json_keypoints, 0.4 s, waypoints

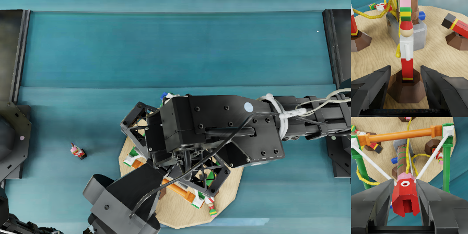R -87 16 289, 0 6 -100, 61 79 5, 24. L -122 64 41, 70 -70 -17, -71 -71 -1, 33. Camera -160 12 775, 28 -1 -96, 0 -100 1
{"right": {"points": [-87.4, 8.4, 408.6, -100.6, -1.4, 287.6, -73.5, 33.6, 290.0]}, "left": {"points": [-205.6, 147.1, 61.0, -140.3, 45.0, 40.9, -103.1, 82.3, 41.3]}}

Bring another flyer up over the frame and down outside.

{"right": {"points": [-98.4, 17.8, 365.4, -111.8, 8.0, 244.4, -84.0, 43.8, 246.9]}, "left": {"points": [-204.0, 143.0, 59.7, -138.6, 40.8, 40.2, -101.0, 79.0, 39.9]}}
